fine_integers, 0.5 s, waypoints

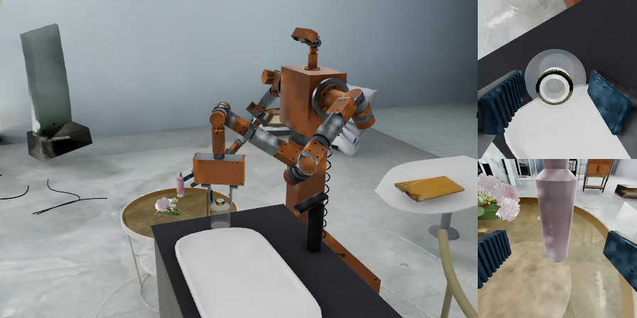R 437 -526 72, 94 20 -29, 21 -98 1, 88. L 560 440 413, -7 -16 -99, -90 44 -1, 57. Camera 951 1674 1027, -32 -88 -34, -94 35 0
43679,-52593,7179,-24159,-2660,-17952,8758,56017,43956,41349,15825,-25471,1463,5746

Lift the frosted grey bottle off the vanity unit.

43598,-52260,6809,-24083,-2601,-17888,8798,56027,43875,41013,15776,-25431,1409,0
